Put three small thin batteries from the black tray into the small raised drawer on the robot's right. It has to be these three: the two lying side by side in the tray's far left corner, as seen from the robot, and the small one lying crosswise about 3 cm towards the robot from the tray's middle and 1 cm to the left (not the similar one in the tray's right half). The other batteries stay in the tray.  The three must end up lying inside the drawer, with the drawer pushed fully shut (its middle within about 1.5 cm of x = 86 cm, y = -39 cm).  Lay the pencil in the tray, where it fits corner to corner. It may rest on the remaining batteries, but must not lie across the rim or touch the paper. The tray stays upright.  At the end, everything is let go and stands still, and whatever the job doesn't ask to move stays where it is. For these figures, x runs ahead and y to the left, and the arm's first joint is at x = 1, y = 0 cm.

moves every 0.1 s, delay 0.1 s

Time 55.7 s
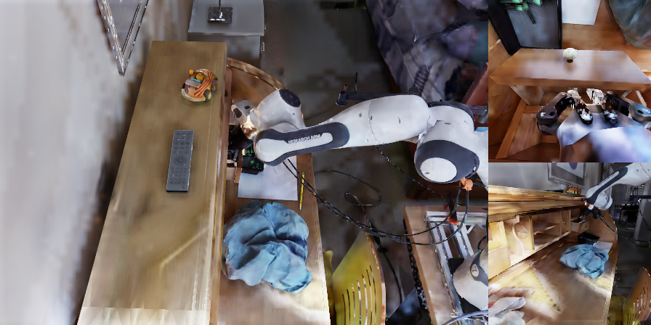C551 R478754458441581506499507400028e612667401

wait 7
R507495498500500499500
R513489497500500498500
R519482497500500497500
R525476497500501495500
R532471496499501494500
R536469495499500493500
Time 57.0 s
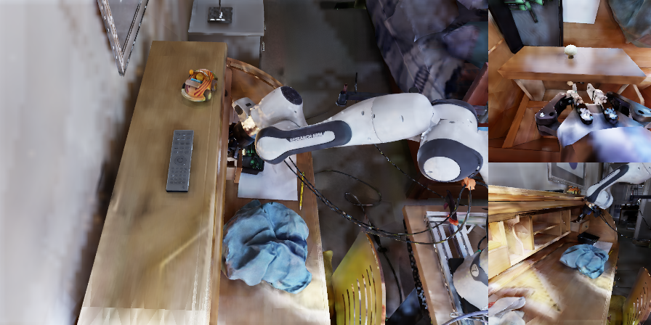C551 R479749459441581507498508400027e614664400

R540466494499500494500
R542464494499499494500
R547476501501499494500
R551489509502498494500
R553505517504497493500
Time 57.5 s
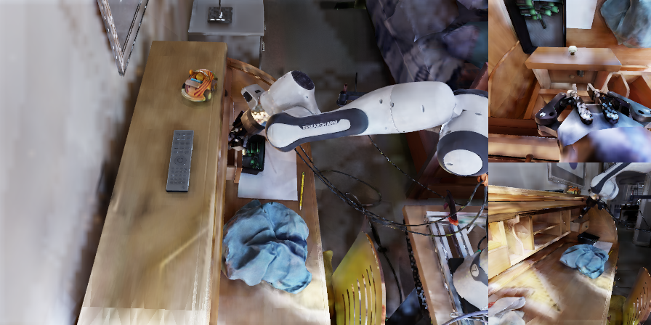C551 R488738460443582509497508400027e620655398

R553516523505496493500
R546518521506496494500
R541519524506496495500
R537519525507496495500
R532516523506496496500
